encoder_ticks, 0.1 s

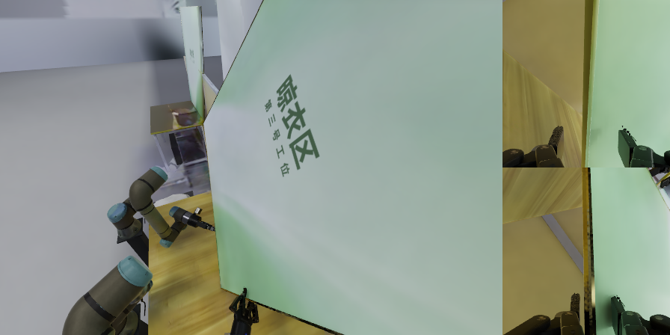R joints 35 -63 83 -41 -20 -125, 610 -497 280, 58 81 -11, -62 52 58, 31. L joints 47 -47 124 -251 -93 -238, 557 -58 168, 69 -72 -10, -31 -42 85, 54. Camera 509 -753 1195, 32 71 -62, 91 -41 0
2451,1336,2997,1582,1823,629,31,2577,1517,3454,-811,993,-662,54

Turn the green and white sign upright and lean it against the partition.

2451,1336,2997,1582,1823,629,20,2577,1519,3453,-814,993,-661,81
